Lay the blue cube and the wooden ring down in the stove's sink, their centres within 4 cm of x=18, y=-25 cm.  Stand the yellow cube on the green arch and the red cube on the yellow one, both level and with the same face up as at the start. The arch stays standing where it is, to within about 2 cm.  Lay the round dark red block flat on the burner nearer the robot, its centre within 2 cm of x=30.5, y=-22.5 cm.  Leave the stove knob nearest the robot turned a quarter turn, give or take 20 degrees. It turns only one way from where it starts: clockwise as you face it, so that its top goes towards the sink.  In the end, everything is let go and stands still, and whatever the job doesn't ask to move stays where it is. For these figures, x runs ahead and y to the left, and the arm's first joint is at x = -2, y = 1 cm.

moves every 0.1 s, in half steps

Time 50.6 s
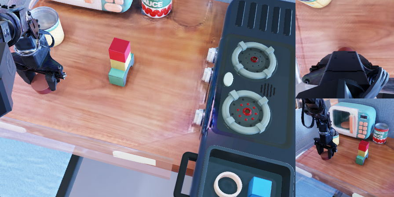C561 R451644338499600500404499529041

R508494502
R508494502
R506494501
R506496501
R504496501
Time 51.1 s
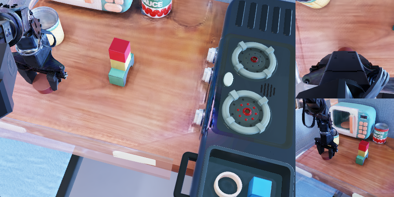C561 R452644338499600499404500529041

R502498500
hold
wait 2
R516500492498508500490
R535500484496518501490
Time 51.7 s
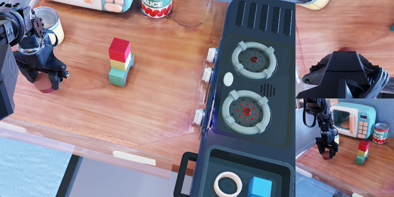C561 R454643338499600500405499531041

R556492483498526501490
R564488482500530502490
R568486483500532502490
R570486484500532500490
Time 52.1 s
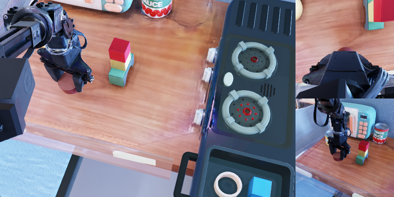C561 R466641336499600500411499546041

R570486484500534500490
R568488481500534500490
R570484490502534500490
R571480495504534501490
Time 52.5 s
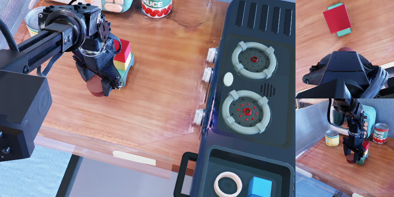C561 R480638333499600499423500563041

R574482493504534499490
R573484487502534500490
R573488487500534500490
R572492484500534502490
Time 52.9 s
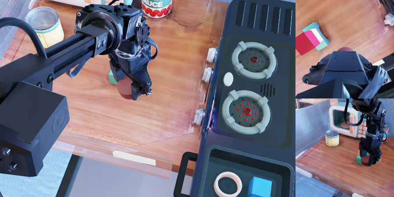C561 R493635330499600500437499578041

R570494484500532502490
R572490484500532500490
R569492486500534502490
R572492484500534502490
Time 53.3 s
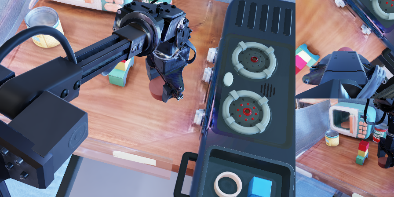C561 R506632328499600501452499588041

R570494482500534502490
R570494484500534502490
R570492484500532502490
R570494484500532500490
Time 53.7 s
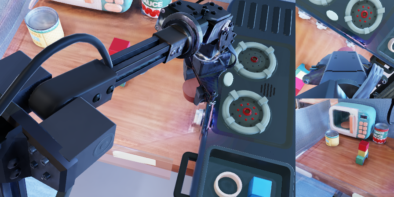C561 R519630325499600501470499595041

R572494484500532500490
R570496484500532502490
R570508484500532502490
R566516483500530502490
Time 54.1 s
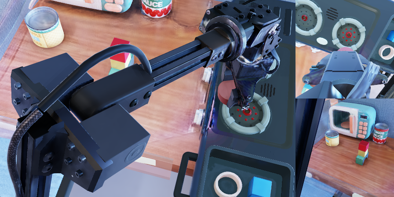C561 R533628323500600501490499600041

R542514489500520502490
R526526496500512502490
R520534501502510500490
R518538500502510500490
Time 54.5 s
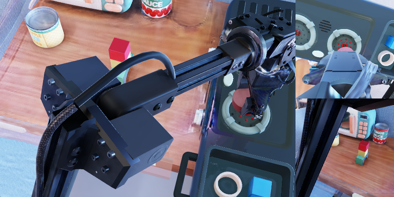C561 R540632321499600501500499600041

R516530500500510500490
R506526499500506502490
R500522500
R498522500
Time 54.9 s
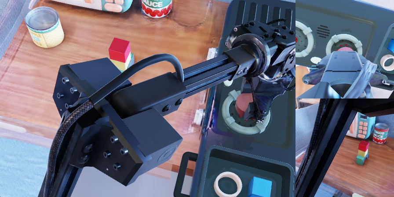C561 R542635321500600501502499600041

R498520500500502502490
R497522497
R497524497499502504490
R497520497
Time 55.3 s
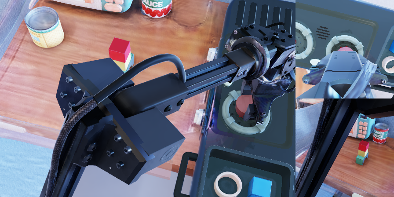C561 R542637321500600502502498600041

R498514500
R496510499
R498510500
R498510501
R498508501
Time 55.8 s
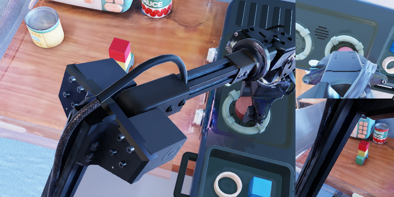C561 R542638321499600501502499600041

R498506500
hold
hold
hold
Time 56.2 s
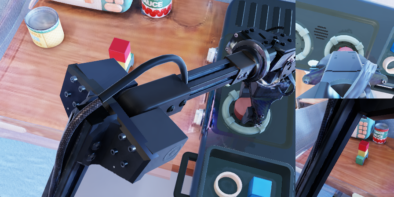C561 R542639321499600501503499600041

hold
R500500500500500500514
R500502500498500500512
R500500500500500500510
hold
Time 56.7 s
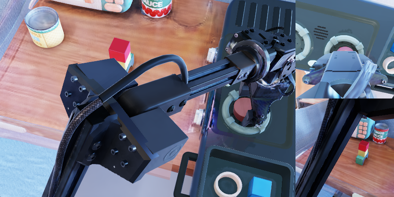C561 R542639321499600501503499600051

hold
hold
R503472503500500498500
R507444506501500494500
R487438513495502495500
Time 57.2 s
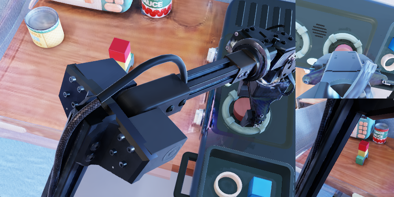C561 R541638320497600500503500600051

R464440520489504495500
R444466519480506497491
R427494521475508502491
R424512519472508504495
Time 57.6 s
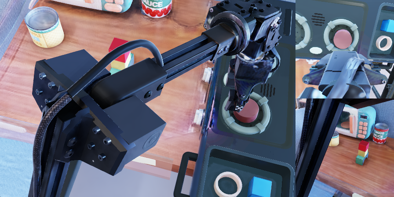C561 R533631322497599486515514598043

R428518518471508501500
R432524517469508499500
R440522517474506498500
R456520512481502502500
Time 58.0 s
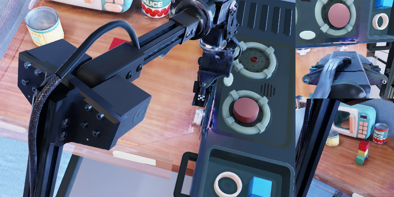C561 R523634325496596471524529593043

R477524511486500499500
R493526511487502495500
R495526511488502497500
R501518506494500499500
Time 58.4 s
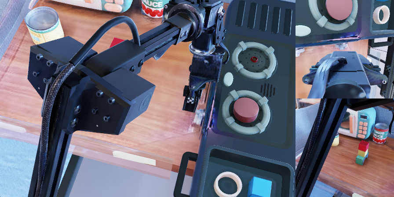C561 R519641325494592461526539588043

R510510502
R512506501
R515506499
R513506499
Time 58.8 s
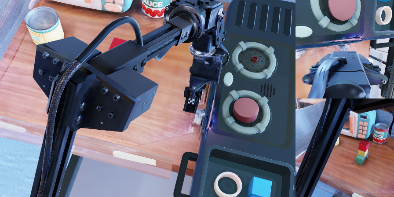C561 R520642325495592460526540588043

R513506497500500498500
R511504498
R508502500
R506500499
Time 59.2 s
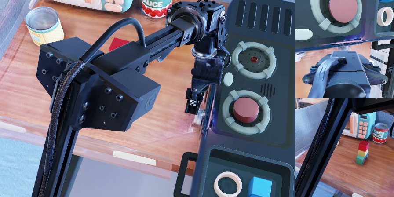C561 R521643325495592460527540588043

R506498501
R506498501
R506496501
hold
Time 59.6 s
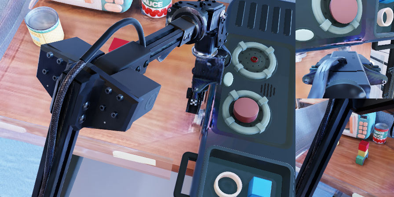C561 R521643325495592460527539588043

hold
hold
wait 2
R495518488498500501500
R489534479497500503500
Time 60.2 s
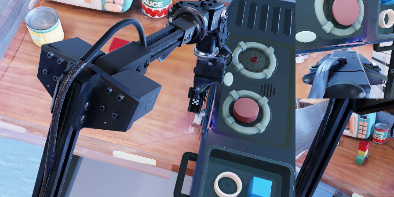C561 R522644326497592462527537589043

R491538477
R493536478
R497520487498502501460
R498506493498502501460
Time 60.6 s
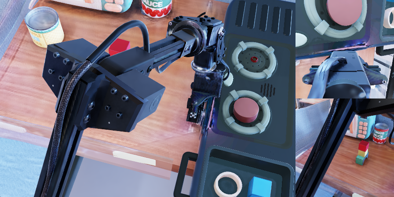C561 R521649323496592461526539588029

R497502495498502500472
R497502497498502500473
R497502497498502500473
R498498500509500498490
R497492503519500496490
R497494503531502493490
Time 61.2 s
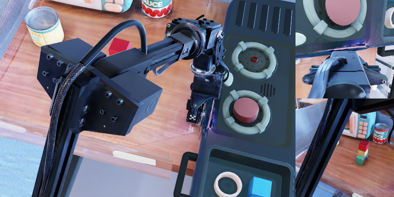C561 R521649323498595469527531591029

R498494501535502490490
R500494502535502490490
R500494500533502490490
R500494500535502490490
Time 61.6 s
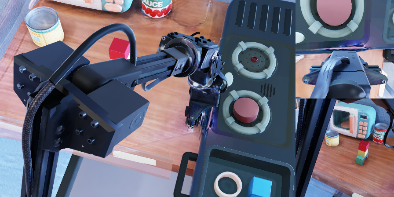C561 R521649323505600493528506596029

R500494502535502490490
R500494500535502490490
R500494500535502490490
R500494500533502490490
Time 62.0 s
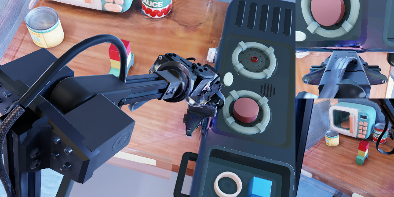C561 R521649323511598518528480594029

R500496500531502489490
R502494500527502492490
R500494500520502494490
R500496500511502497514
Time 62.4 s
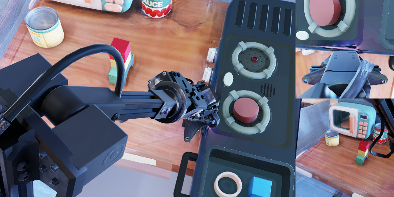C561 R521648323516593533526463589029

R500498502502502499514
R500498500500502500512
hold
hold
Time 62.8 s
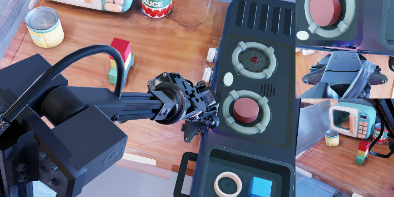C561 R521648323516593534526463589042

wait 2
R496500507493500502500
R494500515482496506500
R494500515473494508500
R499500512469496507500
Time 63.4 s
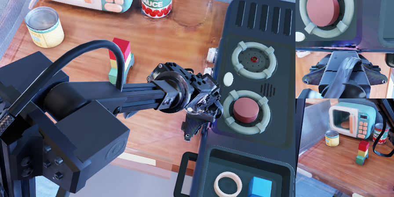C561 R521648322512597519529478593042

R498502508467498509500
R498502508467498509500
R498504508467496509500
R498504508467496509500
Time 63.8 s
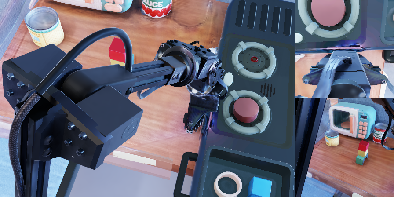C561 R521648322505600495529503596042

R498506508467498509500
R498506508467498509500
R496504507467498509500
R497506505467498509500
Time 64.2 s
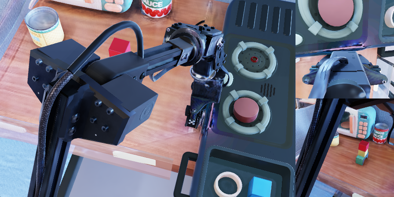C561 R521648322498596472528528592042

R499506506474498506500
R499508506481498504500
R499504506489498502460
R499504506498498500460
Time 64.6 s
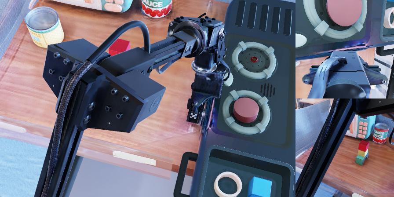C561 R521649323495592462527538589029

R496502501498498500473
R497500503498498500472
R499500504500500500472
R499500496506500499490
R500500492517502498490
R503498495515502497490
R501498496522502495490
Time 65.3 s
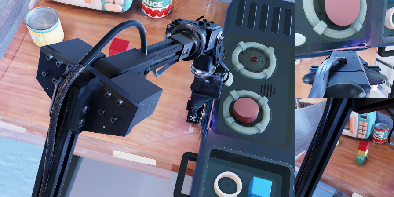C561 R521649323498594467527533591029

R498500500531502493490
R498496500535502492490
R500496500535502490490
R500496500535502490490
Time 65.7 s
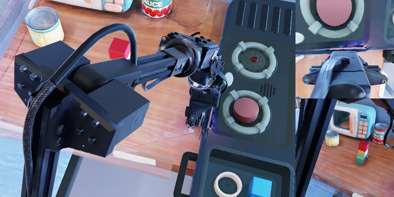C561 R521649323505600492528506596029

R500496500535502490490
R500496498535502490490
R500496498535502490490
R500496498533502491490
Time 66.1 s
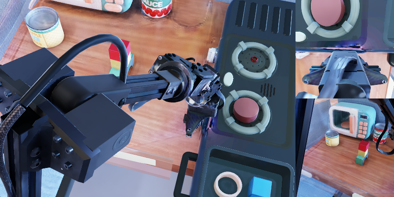C561 R521649323512598518528480594029

R503498497531504491490
R502498499527504492490
R502498499520502494490
R500498498511502497490
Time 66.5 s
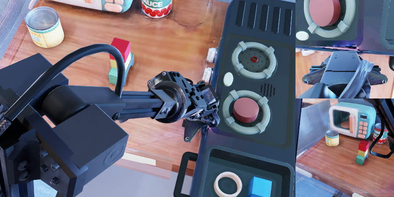C561 R521649323516593533527464589029

hold
hold
hold
R500498500500502500514
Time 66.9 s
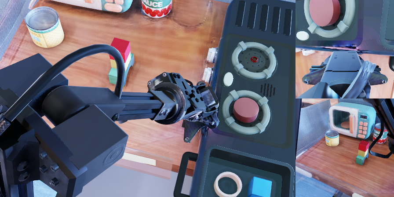C561 R521649323516593534527463589029

R502498500500502500514
R500498500500500500512
hold
hold
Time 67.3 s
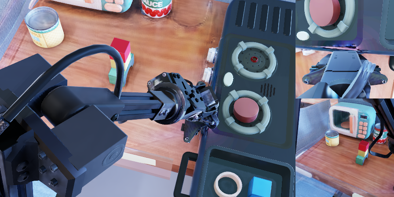C561 R521648323517593534527463589042

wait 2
R498486493
R491472486498500501500
R479452493500496500500
R469442499
